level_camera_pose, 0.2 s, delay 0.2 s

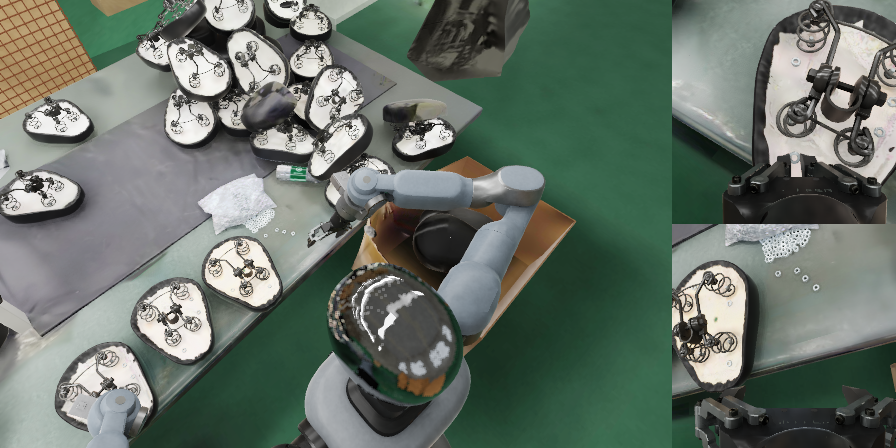R -43 1024 605, -40 92 0, 78 34 52, 102. L -568 1153 140, -39 92 9, 23 1 97, 12. Camera 1228, 0 84 55, 100 0 0
R489756401460592500578534552102 L358788285461592509523501597012

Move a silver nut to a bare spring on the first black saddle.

R489756401460592500578534552103 L356790284461592508523501597000
